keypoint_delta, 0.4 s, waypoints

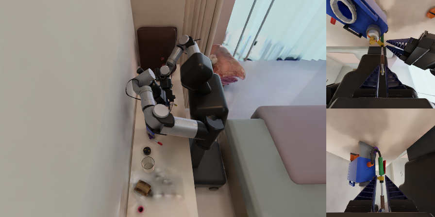R 38 989 736, 8 59 -80, 100 -2 8, 26. L 38 890 709, 49 87 2, -5 0 100, 19. Camera 1118, 0 79 61, 100 0 0

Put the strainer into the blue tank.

R459445517470461481480447464 L489470465488506507494504498
